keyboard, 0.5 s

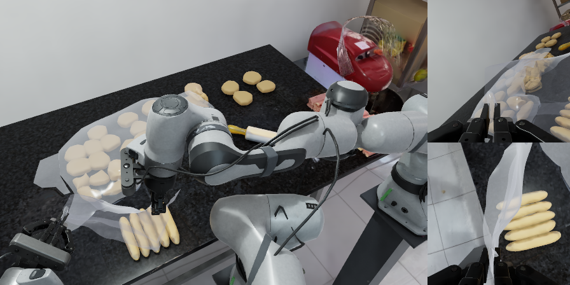R -152 794 531, -20 98 -4, -19 0 98, 10. L -388 791 502, 12 17 98, 85 50 -19, 9. Camera 1057, 0 72 70, 100 0 0

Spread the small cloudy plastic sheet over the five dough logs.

R> d6 r10 w10 i16 j3 x10 L> d6 r10 w10 i15 j2 x9
